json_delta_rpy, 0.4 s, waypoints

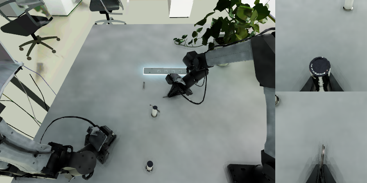R 340 -137 14, -22 67 -71, 95 31 -1, 5. L 118 117 24, 73 -52 -45, -59 -81 -4, 13. Camera -80 -10 565, 62 5 -78, 5 -100 -3

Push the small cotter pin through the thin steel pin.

{"right": {"position": {"x": -14.2, "y": 14.7, "z": 96.2}, "rotation": {"roll": 4.4, "pitch": 1.1, "yaw": -19.7}, "grip": 0.00}, "left": {"position": {"x": 43.1, "y": -30.6, "z": 20.3}, "rotation": {"roll": -1.6, "pitch": 0.2, "yaw": -16.0}, "grip": 0.00}}
